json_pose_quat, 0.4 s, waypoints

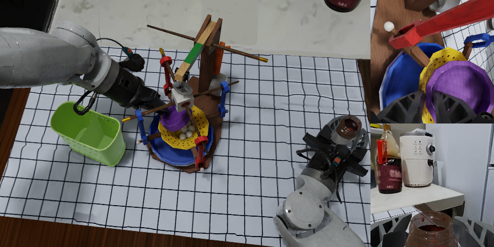R 442 -373 87, 84 -54 1, -54 -84 -1, 46. L 436 66 106, -5 -67 -74, -33 -69 64, 8. Camera 88 -12 806, 42 3 -91, 8 -100 0
{"right": {"position": [0.442, -0.373, 0.087], "rotation": [0.199, 0.675, -0.202, 0.681], "gripper": 0.046}, "left": {"position": [0.436, 0.066, 0.106], "rotation": [0.358, 0.918, -0.166, 0.039], "gripper": 0.008}}

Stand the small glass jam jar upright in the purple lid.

{"right": {"gripper": 0.000}, "left": {"position": [0.434, 0.064, 0.106], "rotation": [0.360, 0.917, -0.166, 0.038], "gripper": 0.021}}
